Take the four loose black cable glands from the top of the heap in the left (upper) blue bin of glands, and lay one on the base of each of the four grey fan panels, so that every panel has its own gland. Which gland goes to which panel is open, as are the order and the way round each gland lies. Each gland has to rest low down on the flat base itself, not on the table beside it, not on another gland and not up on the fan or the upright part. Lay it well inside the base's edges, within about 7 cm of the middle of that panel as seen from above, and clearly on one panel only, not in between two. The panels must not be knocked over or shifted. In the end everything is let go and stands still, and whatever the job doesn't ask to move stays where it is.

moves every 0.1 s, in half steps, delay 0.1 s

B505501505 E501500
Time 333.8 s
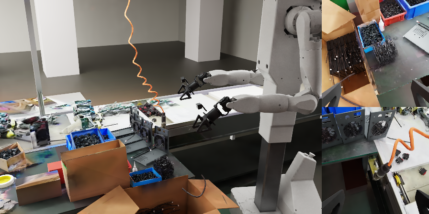C520 R533670781421562500489486598089e683638789 L546669633423561482490515598089e695638658 E500547

R506508499 L496496504 B510502506
R506508497 L496496504 B515502507
R504508498 L496496502 B518503507
R502504498 L496496502 B519504507
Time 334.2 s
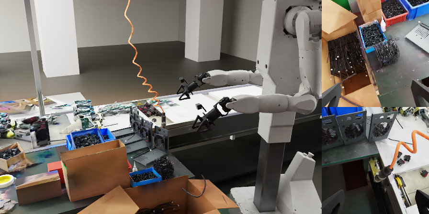C520 R530670779421562499488486598089e681638789 L545669631423561481488515598089e694638658 E500547

L496496502 B519505507
B519505508
B519505508
B519505508
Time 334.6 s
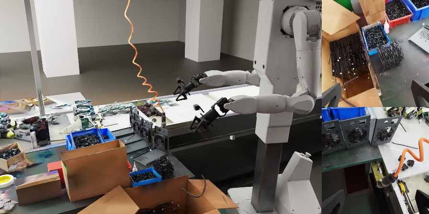C520 R524670775421562498486486598089e675638787 L541669627423561480487515598089e690638657 E500547

B520504508
B520504507
B520504507
B519505507
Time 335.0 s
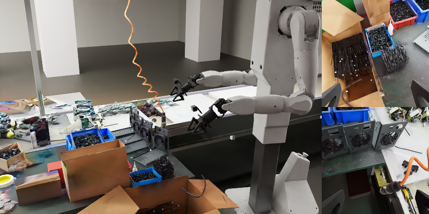C520 R518670771421562496484486598089e669638785 L538669623424561479485515598089e686638655 E500547

B519505508
B519505508
B519505508
B519505508
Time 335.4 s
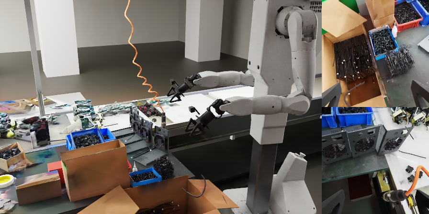C520 R513670766421562495483486597089e663638784 L535669619424561478483515597089e682638654 E500547

B520505507
B520505507
B520504507
B519504507
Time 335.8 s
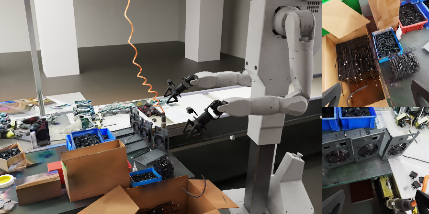C520 R507670762422562494481486597089e657638782 L532669615424561476482515597089e679638652 E500547

B519504508
B519505508
B519505508
B520505508
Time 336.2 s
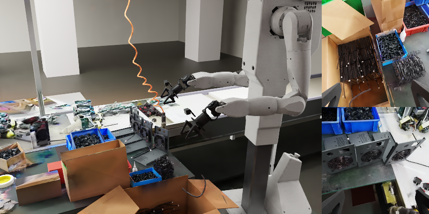C520 R502670758422562492480486597089e651638780 L529669611425561475480515597089e675638651 E500547

B520505508
B520505507
B520505507
B519504508
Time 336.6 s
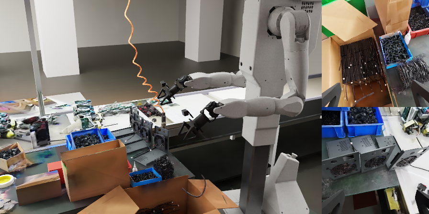C520 R496670753422562491478486597089e646638778 L526669607425561474479515597089e672638649 E500547

B519504508
B519504508
B519505507
B519505507
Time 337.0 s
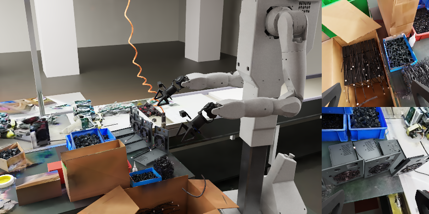C520 R491670748422562490476486596089e640638776 L523669603426561473477515596089e668638647 E500547

B520505508
B520505508
B520504508
B520504508
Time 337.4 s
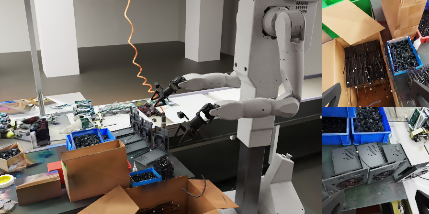C520 R486670744422562489475486596089e634638773 L520669599426561471476515596089e664638646 E500547

B519504507
B519505507
B519505507
B519505508
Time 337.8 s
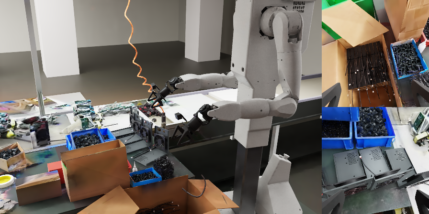C520 R481670739422562487473486595089e629638771 L517669595427561470474515595089e661638644 E500547

B520505508
B520504508
B520504507
B520504507
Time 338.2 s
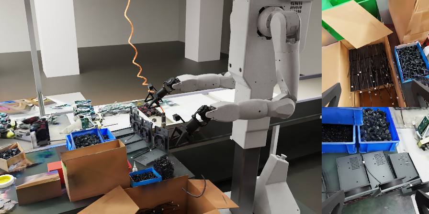C520 R476670734423562486472486595089e623638768 L515669591427561469472515595089e657638642 E500547

B519505507
B519505508
B519505508
B520505508
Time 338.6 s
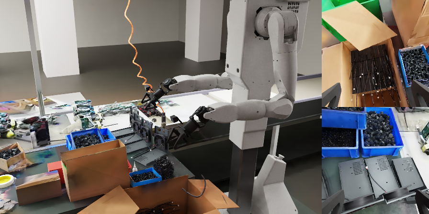C520 R471670729423562485470486594089e618638766 L512669586428561468471515594089e654638640 E500547

B520504508
B520504507
B520504507
B519505507
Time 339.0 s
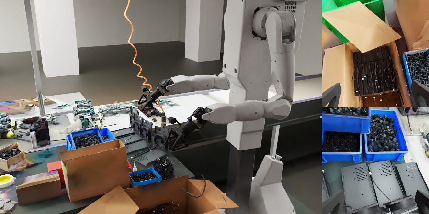C520 R466670725423562484469486594089e613638764 L510669583428561467470515594089e651638638 E500547

B519505508
B519505508
B520505508
B520504508
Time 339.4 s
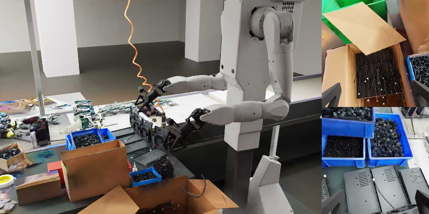C520 R461670719423562482467486593089e607638761 L507669578429561465468515593089e647638636 E500547

B520504507
B520504507
B519504508
B519505508
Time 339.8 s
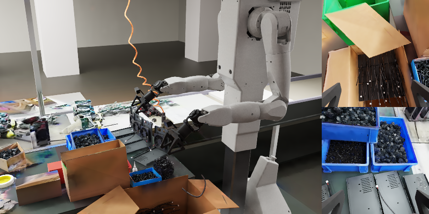C520 R456670714424562481466486593089e601638758 L504669573429561464466515593089e644638634 E500547

B519505508
B520505507
B520505507
B520504507
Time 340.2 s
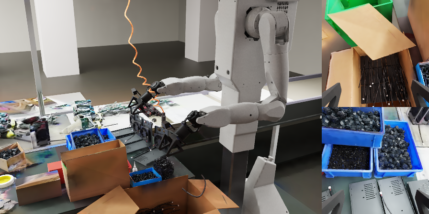C520 R452670709424562480464486592089e596638755 L502669569430561463465515592089e640638631 E500547

B520504508
B520504508
B520504508
B520505507
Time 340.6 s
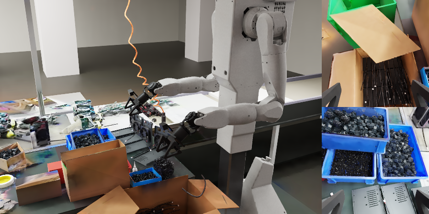C520 R447670703424562479463486592089e590638752 L500669564431561462463515592089e637638629 E500547

B519505507
B519505508
B519505508
B520504508
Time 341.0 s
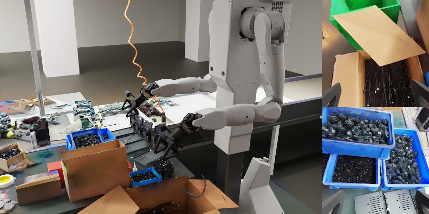C520 R443670698425562477461486591089e585638749 L498669560431561461462515591089e634638627 E500547

B520504508
B520504507
B520504507
B520504507
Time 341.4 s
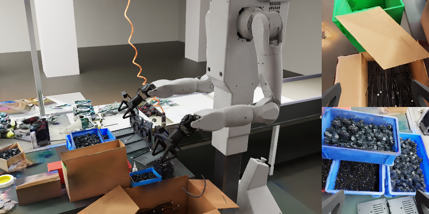C520 R438670692425562476460486590089e580638746 L496669555432561460460515591089e631638624 E500547

B520505507
B520505508
B520505508
B519504508
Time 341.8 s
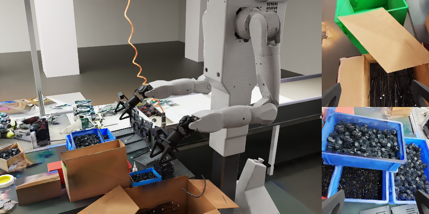C520 R434670687425562475458486590089e575638742 L494669550432561459459515590089e627638622 E500547

B519504508
B519504507
B520504507
B520505508
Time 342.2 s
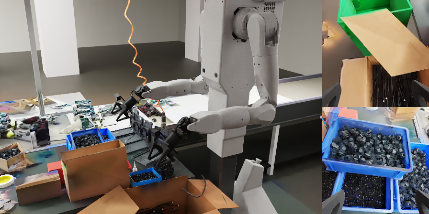C520 R430670681426562474457486589089e570638739 L492669546433561458457515589089e624638620 E500547

B520505508
B520505508
B520504508
B520504507
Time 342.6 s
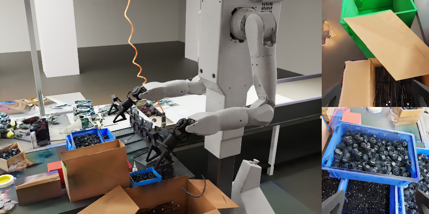C520 R426670675426562472455486588089e565638735 L490669541434561456456515588089e621638617 E500547

B520504507
B520504507
B520504508
B519504508
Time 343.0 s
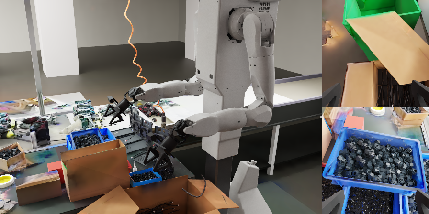C520 R422670670427562471454486588089e560638732 L488669536435561455455515588089e618638614 E500547

B519505508
B519505508
B520505507
B520504507
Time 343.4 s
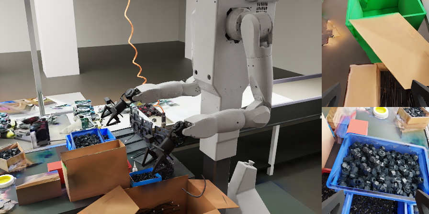C520 R418670664427562470452486587089e555638728 L486669532435561454453515587089e615638612 E500547

B520504507
B515503505
B510502503
B506502501
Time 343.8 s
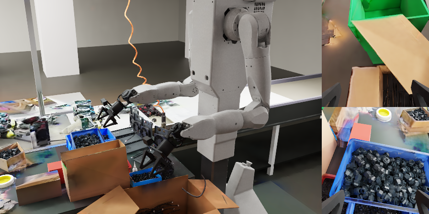C520 R415670659428562469451486586089e551638726 L485669528436561454452515586089e613638610 E500547

hold
hold
hold
E401568
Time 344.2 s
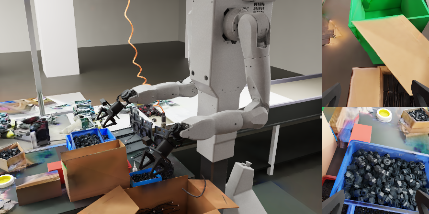C520 R414670658428562469451486586089e550638725 L484669527436561454452515586089e612638609 E495550

E401568
E437523
E487499
hold
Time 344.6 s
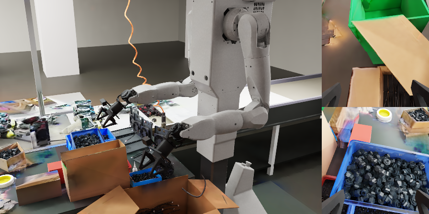C520 R414670658428562469451486586089e550638725 L484669527436561454452515586089e612638609 E480560

hold
R494508501503494496460
R490514500507488495460
R485520506513478492460
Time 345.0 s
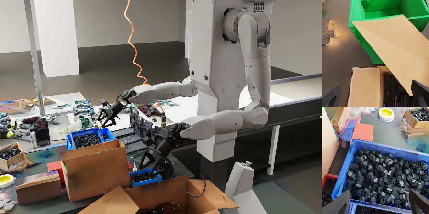C520 R415672657431564467447486584054e547638728 L484669527436561454452515586089e612638609 E480560

R479512507518470489478
R472508512524466488494
R469506515524464488500
R471506514524462488500
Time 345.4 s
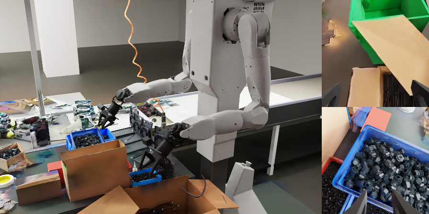C520 R414676656447575460427484567032e532633739 L484669527436561454452515586089e612638609 E480560

R473510514527462486500
R471510514527460486500e381442548
R465506515526460488500e383438536
R459506514524466492500
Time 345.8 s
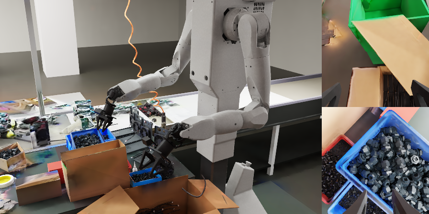C520 R414681656469587462409486540032e513625747 L484669527436561454452515586089e612638609 E480560

R458510507519470493500
R462526494511486496500
R469540481
R483540477
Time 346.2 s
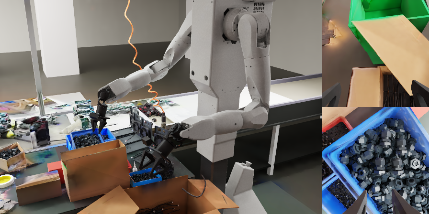C520 R407685657477591466405485527032e500618746 L484669527436561454452515586089e612638609 E480560

R501540480
R500520490
R496504497
R494496497
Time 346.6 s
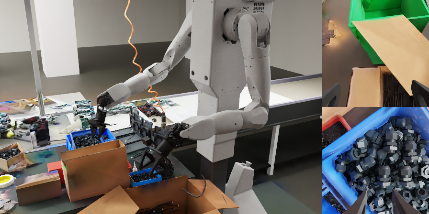C520 R408693654479592466404487527032e500620741 L484669527436561454452515586089e612638609 E480560

R494494499
R494494499
R494496499
R496498501
